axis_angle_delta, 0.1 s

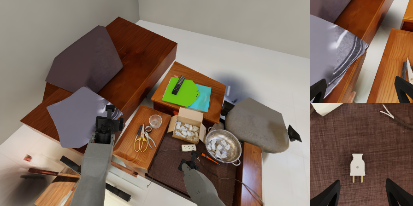R 409 -162 78, 28 -18 -94, -51 -86 1, 58. L 598 284 349, 78 9 -62, -2 -99 -17, 89. Base. Camera 159 60 1080, 60 -2 -80, -1 -100 1

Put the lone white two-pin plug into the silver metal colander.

right position: 0.9 0.2 -1.2; rotation: 0.04 -0.93 0.35 1.3; gripper: 6.0
left gripper: 9.0
base: 0.0 0.0 0.0
